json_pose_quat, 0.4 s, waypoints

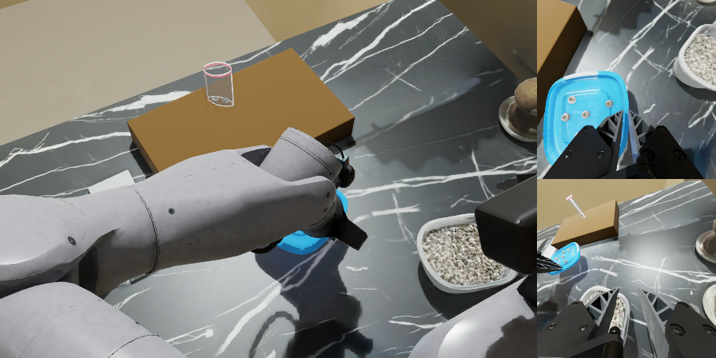R 254 -325 123, 61 24 -76, 3 -96 -28, 27. L 336 -67 72, 13 -36 -93, -93 -38 2, 7. Camera 0 216 853, 49 -26 -83, -48 -88 0
{"right": {"position": [0.254, -0.325, 0.123], "rotation": [0.138, -0.937, 0.031, -0.320], "gripper": 0.027}, "left": {"position": [0.336, -0.067, 0.072], "rotation": [0.115, 0.815, -0.547, 0.155], "gripper": 0.007}}

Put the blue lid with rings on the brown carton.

{"left": {"position": [0.429, -0.020, 0.102], "rotation": [0.127, 0.757, -0.623, 0.150], "gripper": 0.000}}
